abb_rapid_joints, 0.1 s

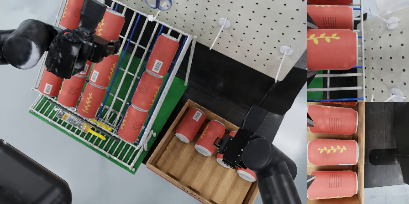R joints -56 -44 80 -75 -116 41 -45, 498 -245 124, 27 0 -96, -3 -100 -1, 77. L joints -52 54 -63 -114 104 28 70, 534 214 338, 74 11 -67, 8 -99 -8, 64. Camera 140 -177 1111, 35 21 -91, 51 -86 0
T_ROB_R: MoveAbsJ [-56.1,-43.7,79.7,-75.1,-116.4,40.8,-45.1], vmax, fine, tool0;
T_ROB_R: g_MoveTo 76.7;
T_ROB_L: MoveAbsJ [-52.2,54.3,-62.7,-114.5,104.4,27.6,70.1], vmax, fine, tool0;
T_ROB_L: g_MoveTo 64.1;

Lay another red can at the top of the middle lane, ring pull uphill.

T_ROB_R: MoveAbsJ [-55.7,-42.6,80.4,-73.0,-115.2,40.4,-43.6], vmax, fine, tool0;
T_ROB_R: g_MoveTo 77.8;
T_ROB_L: MoveAbsJ [-52.2,53.3,-63.2,-112.1,103.0,27.6,68.2], vmax, fine, tool0;
T_ROB_L: g_MoveTo 22.9;
